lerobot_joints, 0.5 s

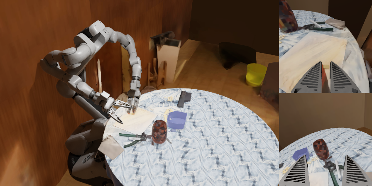R joints -126 17 9 -164 16 -23 12, 335 -264 189, 92 -1 -38, -13 -95 -29, 119. L joints 53 69 39 -140 -30 33 -22, 276 -26 26, 14 -73 -67, -98 -19 0, 26. Camera 855 -1468 1255, -28 78 -56, 94 34 0
{"right_j1.pos": -126.4, "right_j2.pos": 16.7, "right_j3.pos": 8.5, "right_j4.pos": -164.4, "right_j5.pos": 16.5, "right_j6.pos": -23.4, "right_j7.pos": 12.0, "right_grip.pos": 99, "left_j1.pos": 52.6, "left_j2.pos": 69.1, "left_j3.pos": 38.7, "left_j4.pos": -140.2, "left_j5.pos": -30.0, "left_j6.pos": 32.6, "left_j7.pos": -22.3, "left_grip.pos": 21}

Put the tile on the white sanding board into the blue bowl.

{"right_j1.pos": -126.4, "right_j2.pos": 16.7, "right_j3.pos": 8.5, "right_j4.pos": -164.4, "right_j5.pos": 16.5, "right_j6.pos": -23.4, "right_j7.pos": 12.0, "right_grip.pos": 99, "left_j1.pos": 52.6, "left_j2.pos": 68.7, "left_j3.pos": 39.2, "left_j4.pos": -139.8, "left_j5.pos": -29.3, "left_j6.pos": 32.3, "left_j7.pos": -22.4, "left_grip.pos": 22}
